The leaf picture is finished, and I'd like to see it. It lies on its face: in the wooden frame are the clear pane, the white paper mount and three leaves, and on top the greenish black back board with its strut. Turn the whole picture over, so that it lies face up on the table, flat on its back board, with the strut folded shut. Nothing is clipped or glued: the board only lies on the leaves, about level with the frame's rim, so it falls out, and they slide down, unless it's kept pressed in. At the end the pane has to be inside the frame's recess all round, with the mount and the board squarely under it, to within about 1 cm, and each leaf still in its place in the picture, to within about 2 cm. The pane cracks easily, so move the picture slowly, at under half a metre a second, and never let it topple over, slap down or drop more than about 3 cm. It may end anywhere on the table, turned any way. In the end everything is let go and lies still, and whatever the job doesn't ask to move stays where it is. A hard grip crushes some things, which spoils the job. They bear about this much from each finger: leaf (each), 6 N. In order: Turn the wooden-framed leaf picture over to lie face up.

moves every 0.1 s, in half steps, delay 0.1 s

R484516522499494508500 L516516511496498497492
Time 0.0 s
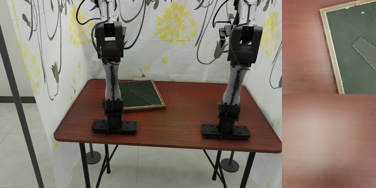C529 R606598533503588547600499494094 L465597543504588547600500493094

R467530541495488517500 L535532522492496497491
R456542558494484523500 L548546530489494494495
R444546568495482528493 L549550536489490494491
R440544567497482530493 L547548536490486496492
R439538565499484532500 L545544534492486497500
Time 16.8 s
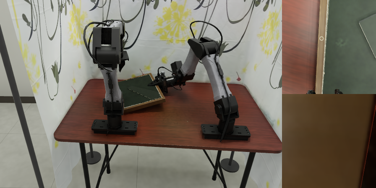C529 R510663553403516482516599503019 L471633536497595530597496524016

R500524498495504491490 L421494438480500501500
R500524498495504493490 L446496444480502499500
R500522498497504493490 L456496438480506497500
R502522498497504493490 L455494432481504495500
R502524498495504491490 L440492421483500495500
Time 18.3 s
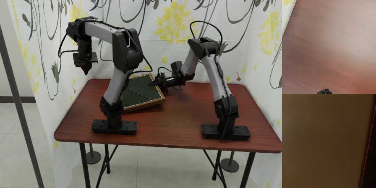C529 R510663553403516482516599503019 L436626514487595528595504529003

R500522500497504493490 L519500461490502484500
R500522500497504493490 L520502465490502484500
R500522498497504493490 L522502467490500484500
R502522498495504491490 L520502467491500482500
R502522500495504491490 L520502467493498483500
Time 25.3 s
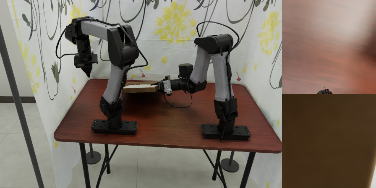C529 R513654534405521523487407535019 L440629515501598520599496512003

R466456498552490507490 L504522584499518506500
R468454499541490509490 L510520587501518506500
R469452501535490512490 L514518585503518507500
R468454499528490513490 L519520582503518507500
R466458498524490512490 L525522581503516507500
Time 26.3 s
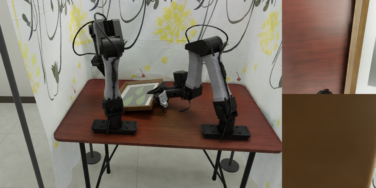C529 R509664533408527527475404508019 L454640539505599514598497480003

R466476496500492510490 L533558522
R470478497500492510490 L524554512
R472476495499492508490 L512538512
R474478498499492508490 L508532513
R474480496499492508490 L508530512500496500500
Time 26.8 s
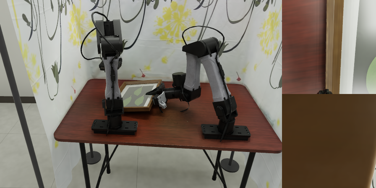C529 R507665533407525527476403507019 L463647542506599513597498475003

R472482495499492506490 L511532508
R474482496499492506490 L511532506
R474484496499492506490 L509534506
R476484496497492506490 L509532506
R476486496497492504490 L507532505498498502500
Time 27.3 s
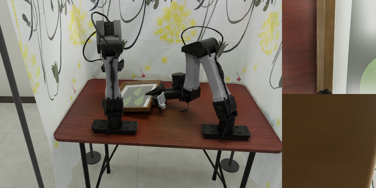C529 R507665533407525527476403507019 L465650542506599514597498475003

R477486494497492504490 L505530505
R477486494497492504490 L503526505
R477486494497492504490 L499522506
R479486494497494504490 L497520504
R479486494497492504490 L495518503
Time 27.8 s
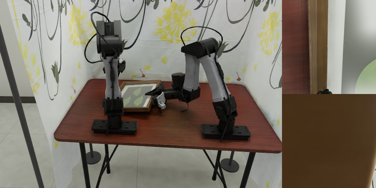C529 R506666533407525527476403507019 L467652543506599514597498474003

R481486495497494504490 L495518503
R487486496497494504490 L496518501
R492488497497496504490 L496516501
R496488497 L498510500
R497488495 L498504502
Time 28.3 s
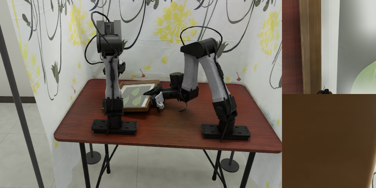C529 R504665533407525526476403507019 L467654543505599513597498475003

R497488495
R497490495
R497490495
R497490495
R497494495 L500516498
R499500496 L500532498
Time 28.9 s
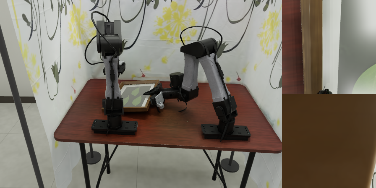C529 R504665533407525526476403507019 L467654543505599513597498475003

R498504498 L500546500
R499510496 L499550504
R499514496 L498548510
R499518496 L498544514506500501500
R499520496500498502514 L497538516508500501500
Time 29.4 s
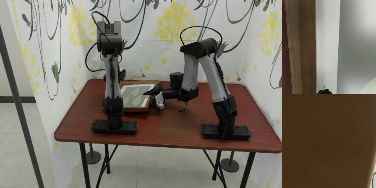C529 R504665533407525526476403507019 L467663541505599510597497475003

R501520496 L497532516508500501500
R501518496498498498514 L498524514508500501500
R497502504505500497500 L498518514
R497494508509500495512 L498512512
R497498508507500493511 L498506510
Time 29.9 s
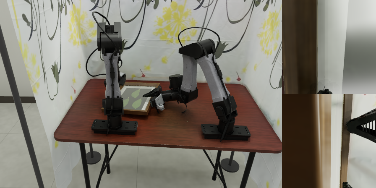C529 R504670532407528523474404512036 L467670542505599512597498476003

R497504508509500493511 L499502506
R495510507511500494506
R507512505511500494500
R522516502512502492500
R543516497511502494500
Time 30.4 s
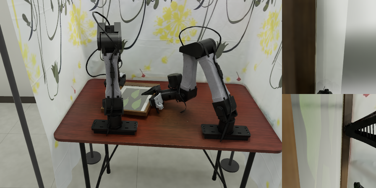C529 R503669532407529522473405513049 L467671543505599513597499476003

R560516492509502493500
R571516487509502493500 L502500500
R575516490509504493500
R556516493509504493500
R552514494509504493500 L504500499
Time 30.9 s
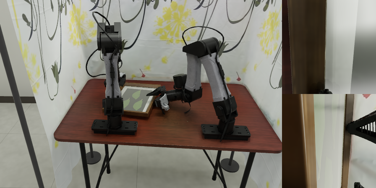C529 R510669529407529521473405513049 L467671543505599514597499476003

R547514496511504494500 L504500499
R551514496509504493500 L506500499
R543514497511504494500 L504500499
R539512498511504494500 L502496500
R537510498512504492500 L502494500
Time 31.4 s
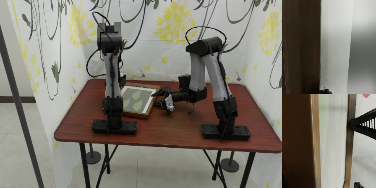C529 R515669528406529520473404513049 L468671542505599513597499476003

R537506498512506492500 L504492501
R536504500511506494500 L504490501
R535502500511504494500 L504488501
R530502505513504494500 L504488501
R524502504513504494500 L502488500
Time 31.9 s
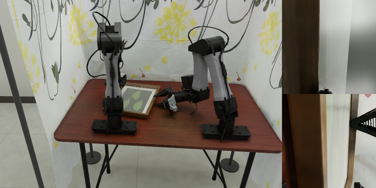C529 R519669527407530520472405514049 L468671542504599513597499476003

R517502505513504496500 L502488500
R517502505515504496500 L502488500
R517502505515504496500 L502488500
R517502505515504496500 L502488502
R513502506513504496500 L502488502
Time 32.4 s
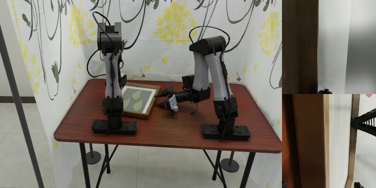C529 R520669526407531520472405513049 L468671542504599513597499476003

R509502508509504497500 L502488502
R507502509507504497500 L500490502
R505502509 L500494500
R503500507
R501500504
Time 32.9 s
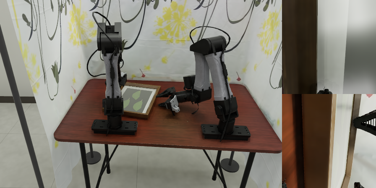C529 R521669526407531521471405509049 L468671542504599514597499475003

R501500504 L499496504
R501500504 L499498504
R499500504
hold
hold
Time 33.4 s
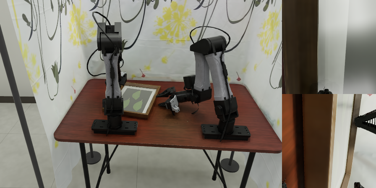C529 R521669527408531522470405508049 L468670543504599514597499476003

hold
hold
hold
R502492498498500502506 L500470500500500500514
R505482497498500502506 L500440500500500500514
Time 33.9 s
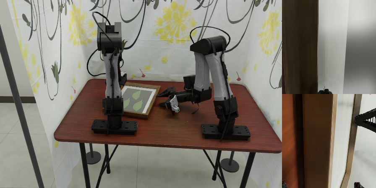C529 R522669527408531523470405508051 L468670543504599514597499476006

R509478495 L500420500500500500508
R509470495498498502506 L493412493498498500513
R509466495498498502506 L486418477494496499513
R507470493 L483436469490494498506
R506462489498494502508 L459438455492488497510
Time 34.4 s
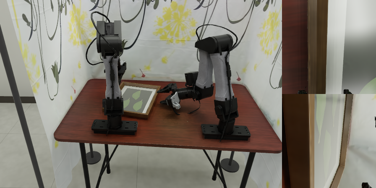C529 R523665528408531526470405509060 L468655546504598518597501476028

R506454489496494499508 L434438444492480497510
R504450487496492499512 L425444437495478495515
R502454486496492499509 L433452438499482496510
R500466488494492499505 L443464438499486494505
R496478489494490501500 L467478456497494493500
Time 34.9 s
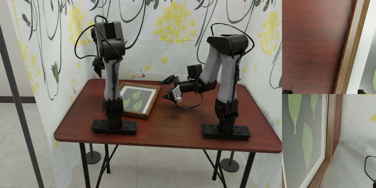C529 R525654528409531527470405509075 L453641537499598519600502493047

R493470495498490502508 L471476457499492492511
R490458498501490504508 L469472452503490492511
R490442500503490505500 L457464440505484493505
R490448500505490505500 L473470455505490495500
R490454500503490505505 L481472454505492495511
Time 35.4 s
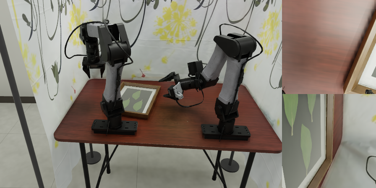C529 R526650527409533527469406511083 L443636526497598519600501507058

R490460498501490504505 L485474447505490493511
R490456498503490505500 L476470435507484493506
R490454500505490507500 L486474451507490495500
R490456500505490507500 L496478461505494495512
R490462500505490507500 L502484466505496495512
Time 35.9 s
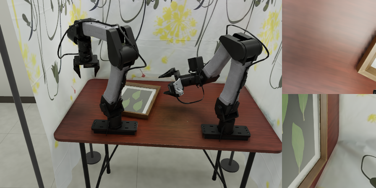C529 R526646527410534526468406512087 L437630515494597522598502520071

R488460500505490507500 L498484465505494495506
R488458500507490507500 L501484472505496495500
R488458500507490507500 L501486480505498495500
R488460500507490507500 L503490484505500495500
R488460500507490507500 L502492486507500495500
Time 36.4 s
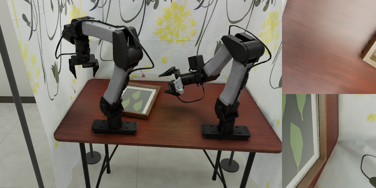C529 R526645527410534526468406513087 L435627508492597522596502527079

R488460502507490507500 L504490488507500497500
R488460502507490507500 L504490490507502497500
R488460502507490507500 L503490492507502497500
R488462500509490508500 L503492496507502497500
R488464500509490508500 L504496501505504495500
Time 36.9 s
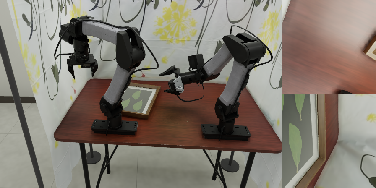C529 R526644527410535526468406514087 L435626505491597522595502530079

R488466502509490508500 L505498505505504495500
R488466502509490508500 L503498507505504495500
R488466502509490508500 L503498507505504497500
R488470500507490507500 L503498507505504497500
R492482497505492505500 L503500507505502497500
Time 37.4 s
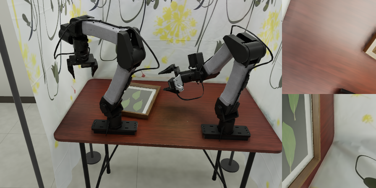C529 R525642527409533526469406512087 L435625504491597523595501530079

R496490497 L501500504
R498496498
hold
hold
hold
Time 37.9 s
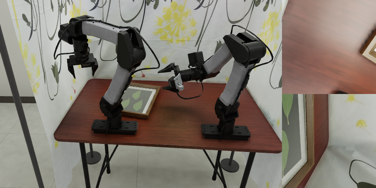C529 R524640527408531523470405509087 L435625505493597525596500529079

hold
hold
hold
hold
hold
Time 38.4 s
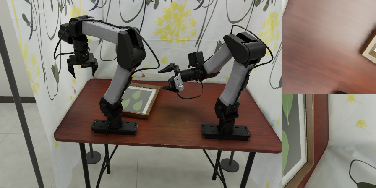C529 R524640527408531523470405509087 L435625505493597525596499529079

hold
hold
hold
hold
hold
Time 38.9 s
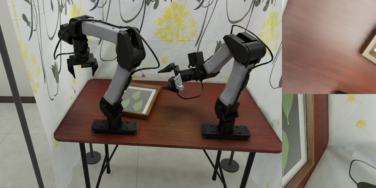C529 R524640527408531523470405509087 L435625505493597525596499529079

hold
hold
hold
hold
hold
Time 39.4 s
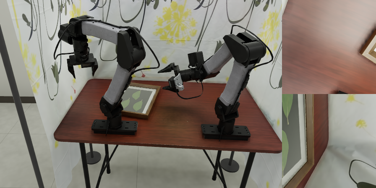C529 R524640527408531523470405509087 L435625505493597525596499529079

done
